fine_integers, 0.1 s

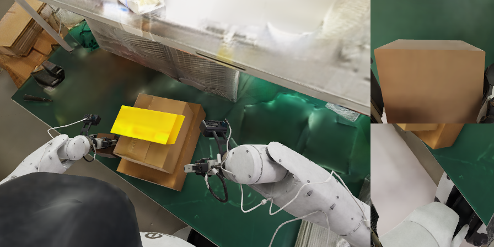R 320 -50 320, 13 63 -77, 25 -77 -59, 120. L 468 453 92, 45 -1 -89, -1 -100 0, 106. Camera 157 -185 1008, 39 27 -88, 12 -96 -24
31957,-5008,32040,-24514,-2553,-2771,12020,46849,45304,9207,30516,-157,7311,10574

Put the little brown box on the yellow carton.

31975,-5027,32047,-24517,-2538,-2791,12020,47153,44091,14289,30476,-179,7392,6968
